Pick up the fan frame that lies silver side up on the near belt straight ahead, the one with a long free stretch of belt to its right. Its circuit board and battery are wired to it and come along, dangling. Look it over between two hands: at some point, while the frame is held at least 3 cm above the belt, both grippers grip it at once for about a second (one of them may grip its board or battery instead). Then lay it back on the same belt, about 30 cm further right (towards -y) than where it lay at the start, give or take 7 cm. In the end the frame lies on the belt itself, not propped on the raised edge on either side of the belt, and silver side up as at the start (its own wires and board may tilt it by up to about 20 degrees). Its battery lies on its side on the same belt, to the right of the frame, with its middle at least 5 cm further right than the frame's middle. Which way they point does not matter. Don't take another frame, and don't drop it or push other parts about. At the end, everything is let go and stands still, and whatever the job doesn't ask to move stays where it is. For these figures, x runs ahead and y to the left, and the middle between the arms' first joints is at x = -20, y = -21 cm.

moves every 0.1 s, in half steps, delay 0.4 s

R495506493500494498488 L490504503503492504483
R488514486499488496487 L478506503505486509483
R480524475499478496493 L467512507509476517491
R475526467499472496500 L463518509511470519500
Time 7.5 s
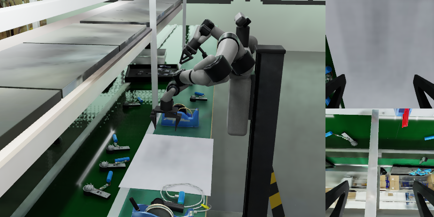C520 R524621761441580509487502401089e614619789 L503675655496600500599504485089e549588593

R474528463501468494500 L464522513513470518500e483536507
R474526463501468494500 L466522515513470518500e483536507
R474526463501470496500 L459520508511468519500
R474526463503470495500 L454518507511468521500
R475524465504468497500 L467526507512470516500
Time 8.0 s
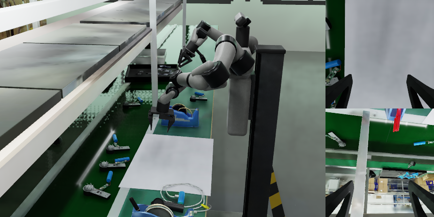C520 R521626757443582499502500400076e611617791 L495676656484599505599516504071e548594592

R473522468504468499500 L471530506512468514500e493558509
R473520468504470501500 L466526505512466514500e495558511
R471518468505470503500 L463520509514468516500
R469516468505470507500 L464520513518468516500
R469516470505470509500 L473528510518468510500
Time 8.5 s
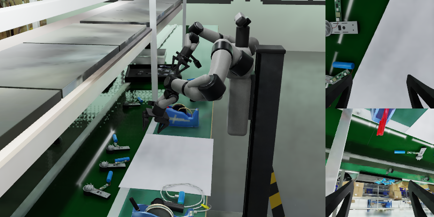C520 R515633748448584485529501404076e603611794 L485680659464593510589531532071e545608594

R472514472505470509500 L473526510518466510500
R472514474505472509500 L484530512517466508500e555660561
R472514474506472511500 L497536523525470503500
R474518473506472511500 L486524514523468505500
R476516475506474511500 L477514505521466507500
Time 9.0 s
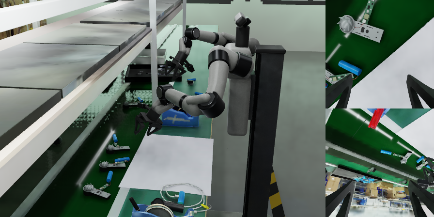C520 R508637742449583476552508415076e597605796 L473683660449586508570536561071e547627598

R476516475506474513500e483500496 L482516513523468505500
R476516475506474513500e483502496 L487522508522468501500
R474518475506474511500 L484520502522466501500
R486514484503484506500 L492516499514480500500
R488510486503484506500 L494514501512482498500
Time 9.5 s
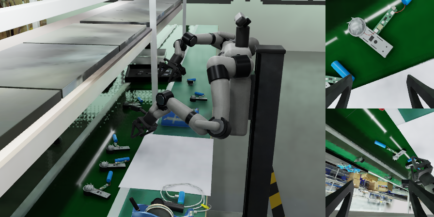C520 R500639737445578469568520430076e592601796 L468687663441580509549526583071e557655614

R484506486503482510500 L489512495512480500500e517526562
R484510486503484508500 L490514499514478500500e520526570
R490508489501490504500 L499512504510488499500
R493506491500492502500 L498508502508490499500
R491506491501490504500 L495510495506488499500
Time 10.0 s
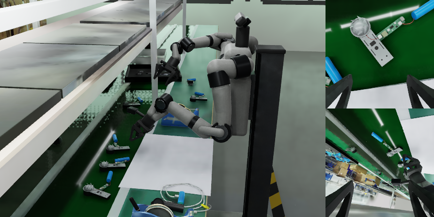C520 R495641733443574463576530443076e589601795 L465689664438578509530513594071e563665629

R491506491503488506500 L493512495508486501500e513512549
R491508491503488504500e488482502 L493510495508486501500e514510553
R490506489501490504500e486478502 L496510501510486501500
R490496489503490506500 L496506501506488501500
R493490491503492508500 L497504494502492500500
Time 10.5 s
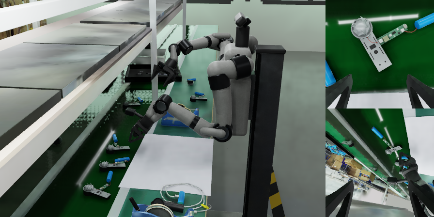C520 R492642731443571460579536450076e587601795 L463691665437577509520505598071e565669639

R497498496 L501508492
L501506492
L501506494
R499500496 L501506494
L501504494
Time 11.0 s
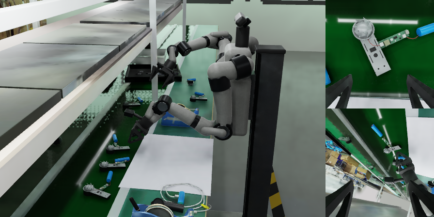C520 R491643730443571458581538455076e586598796 L462692666436576509513499599071e567670647

L501504496
hold
hold
hold
hold
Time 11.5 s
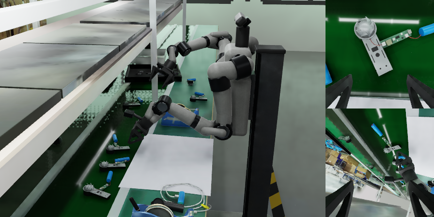C520 R491643730443570457581538455076e586598796 L462692665436576508512499599071e567670648

hold
L488512500
L478526499
L468534501500498502500
L460526504e484496527
L471516506e488496530
L479508509
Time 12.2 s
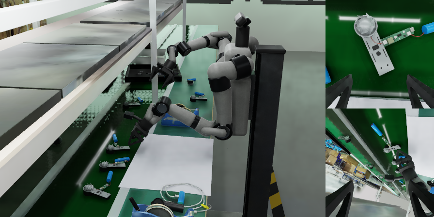C520 R491643730443570457581538456076e585598796 L461695665437577507511500599071e566670648

L479508509
L480508505
L482502503
L486494500e494498513
L491492493e497500510
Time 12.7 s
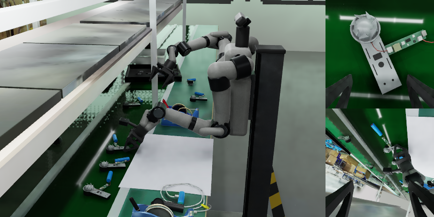C520 R491643730443570457581538456076e585598796 L456703665437577506510500600071e564670652

L497492490
L501496490
L501494490
L500494488
L501494490
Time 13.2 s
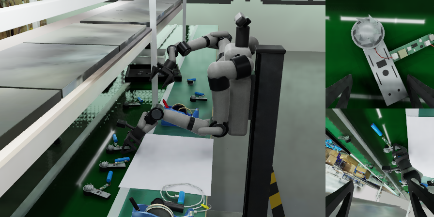C520 R491643730443570457581538456076e585598796 L453704663436577506510501600071e563669653

L502496488
L503498490
L503498495
hold
L502496502
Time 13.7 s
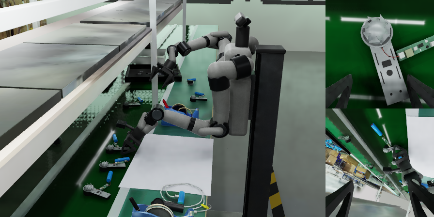C520 R491643730443570457581538456076e585598796 L453704661436576506510500600072e563669652

L500496502
L500496502
hold
hold
hold
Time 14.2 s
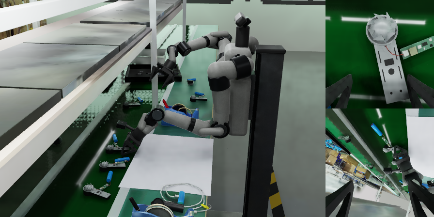C520 R491643730443570457581538456076e585598796 L453704660436576506509500600072e564669651

hold
L501498504500500500460
L501498508500500500460
L499500506500500500460
L500500502500500500463
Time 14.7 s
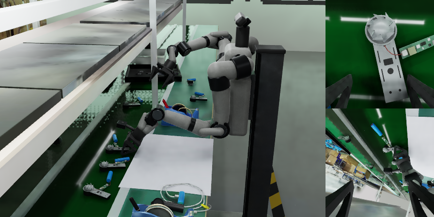C520 R491643730443570457581538456076e585598796 L453703660436576507510500599072e564669651

L500500502500500500471
L500500502500498500472
L500500502500498500472
hold
hold
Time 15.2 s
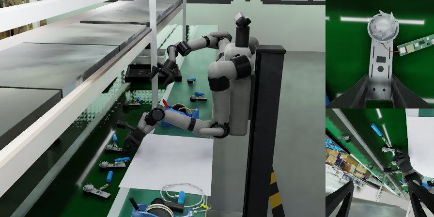C520 R491643730443570457581538456076e585598796 L453703660436576507510500599030e564669651

hold
hold
hold
hold
R495502495 L499476504
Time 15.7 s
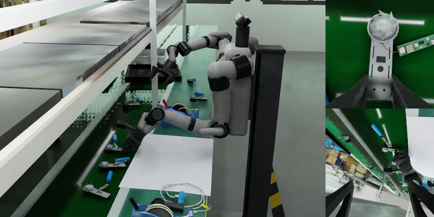C520 R491643730443570457581538456076e585598796 L453703660436576507510500600029e564669651

R491504491500496502500 L499452508
R486506486501494504500 L498430512497508505490
R480506489503494506500 L492414517495514511490
R484508488503494506500 L494432511495514509490
R480510489503494508500 L497452510493520509490
R476510485501494508500e473472494 L501456518490530514490
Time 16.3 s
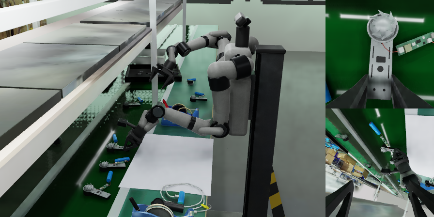C520 R490644728444570455582539458076e584597795 L455699661437578507510499600029e563669651

R473510484503492508500e468464490 L503456518486534516490
R475502481505490509500 L500458514486534516490
R471496480504490512500 L498460516488536518490
R471506482501492510500 L498460516488536518490
R473510480503492510500e465470483 L501464518488536516490
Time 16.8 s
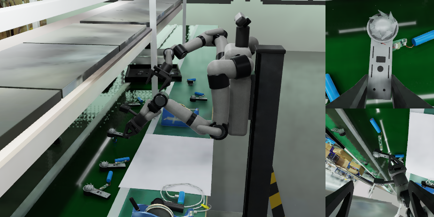C520 R487647724446569452584542464076e578593794 L455686666433573514527507596029e561668641

R477512481503492508500e465464481 L501464520488534516490
R475506481503490510500 L501464518488534518490
R471498480504490512500 L501466520488536518490e487454427
R471504482503492510500 L503470518486536516490e486450429
R477510479503490508500e464472475 L502468516486536516490
